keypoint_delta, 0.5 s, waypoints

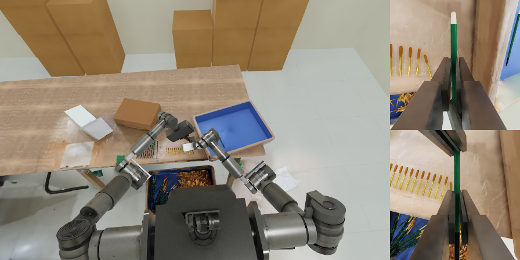R -54 1163 689, -21 86 47, 96 9 27, 3. L -73 1158 741, 41 91 11, 87 -42 24, 4. Camera 1256, -2 82 57, 100 3 0

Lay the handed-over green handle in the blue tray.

R499500500505500501497499498 L493490499509496502482508495
